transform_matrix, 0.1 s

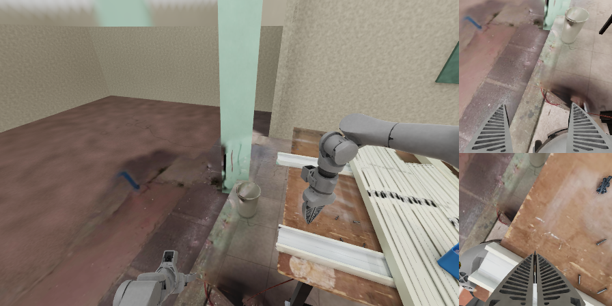R 512 -285 63, 2 0 -100, 20 -98 0, 2. L 423 230 -187, 49 -1 -87, 0 -100 1, 119. Base. Camera 50 26 670, 84 -1 -54, -1 -100 0
right matrix: 0.979 0.202 0.021 0.512 0.202 -0.979 0.003 -0.285 0.021 0.001 -1.000 0.063; gripper: 0.002
left matrix: 0.874 -0.001 0.485 0.423 0.003 -1.000 -0.008 0.230 0.485 0.009 -0.874 -0.187; gripper: 0.119
base: 0.000 0.000 0.000

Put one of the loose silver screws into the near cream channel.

right matrix: 0.989 0.145 -0.007 0.450 0.145 -0.989 -0.001 -0.277 -0.008 0.000 -1.000 0.063; gripper: 0.000
left matrix: 0.875 -0.001 0.485 0.423 0.003 -1.000 -0.008 0.230 0.485 0.009 -0.875 -0.187
